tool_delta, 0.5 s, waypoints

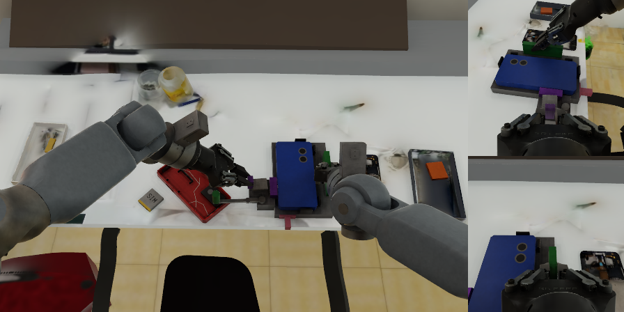R 212 924 575, 0 72 70, 100 0 -1, 12. L 32 897 517, 68 73 8, 11 0 -99, 16. Camera 965, 0 84 54, 100 0 0

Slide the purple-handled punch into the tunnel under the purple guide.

R500501500500500501488 L488500513500500500484
